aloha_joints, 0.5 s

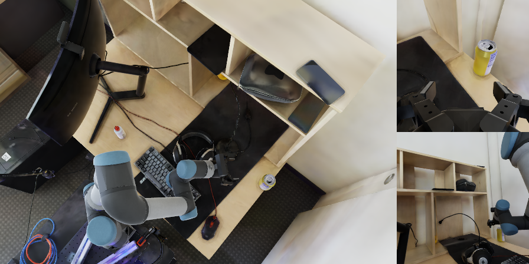R joints -216 -67 126 -201 -94 4, 569 -274 176, 59 -52 -62, -67 -74 0, 85. Camera 217 -341 1644, 25 20 -95, 62 -78 0
[-3.773, -1.170, 2.206, -3.512, -1.649, 0.067, 0.99]

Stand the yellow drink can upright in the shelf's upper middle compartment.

[-3.971, -0.982, 2.038, -3.580, -1.422, -0.107, 1.00]
